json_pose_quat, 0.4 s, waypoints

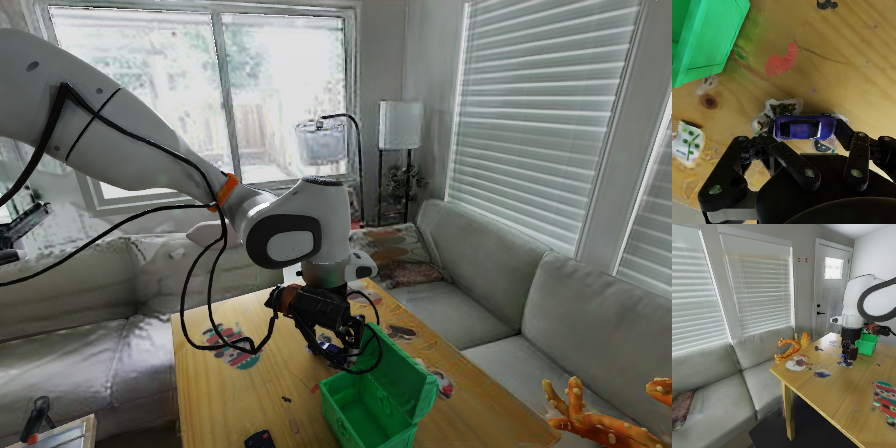R 555 -26 6, 0 -1 -100, -52 85 -1, 76. Camera 315 -482 480, 46 81 -37, 86 -50 -2
{"arm": {"position": [0.555, -0.026, 0.006], "rotation": [0.001, 0.270, -0.963, 0.003], "gripper": 0.076}}

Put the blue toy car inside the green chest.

{"arm": {"position": [0.554, -0.025, 0.049], "rotation": [0.001, 0.269, -0.963, 0.003], "gripper": 0.036}}
